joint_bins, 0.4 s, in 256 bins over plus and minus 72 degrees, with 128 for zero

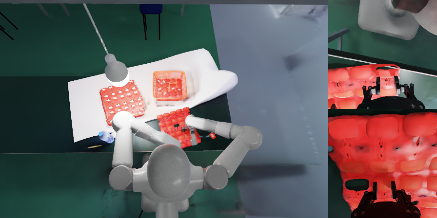R joints 87 46 -117 -106 -35 -37 54, 335 -171 26, 0 0 -100, -30 95 0, 29. L joints -85 1 116 -114 0 40 -63, 183 -38 43, 4 1 -100, -30 96 0, 29. Camera 59 35 1272, 35 -2 -94, -1 -100 2

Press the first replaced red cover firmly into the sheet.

126 127 128 129 126 129 127 101 127 128 129 128 126 128 129 101
